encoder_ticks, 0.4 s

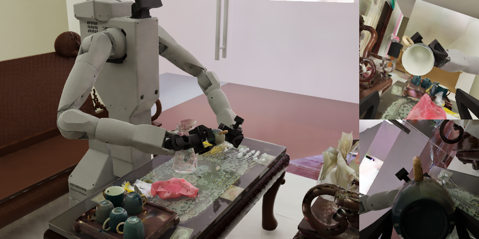R joints -21 -49 38 91 -89 -34 35, 589 -133 253, 29 95 -12, 52 -26 -81, 70. L joints 39 38 -74 -72 90 -24 63, 574 33 205, 17 -91 38, -94 -4 34, 88. Camera 1363 -1508 912, -53 77 -34, 82 57 0
1812,1489,2479,3086,1038,1658,2446,70,2489,2486,1208,1229,3067,1773,2762,88

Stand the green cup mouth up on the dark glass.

1821,1577,2482,3063,1008,1695,2467,29,2489,2486,1208,1229,3067,1773,2762,90
